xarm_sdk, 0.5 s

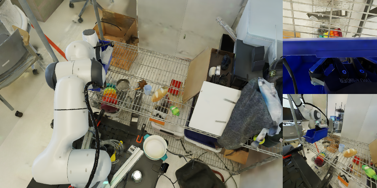R 638 344 -14, 0 -1 -100, -97 -22 0, 34. Camera -24 -260 1096, 47 20 -86, 40 -92 0
arm.set_servo_cartesian([638.3, 343.8, -14.3, 180.0, -0.3, -77.0])
arm.set_gripper_position(330)

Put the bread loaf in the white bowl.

arm.set_servo_cartesian([636.6, 343.1, 54.4, 179.8, -0.4, -77.0])
arm.set_gripper_position(333)
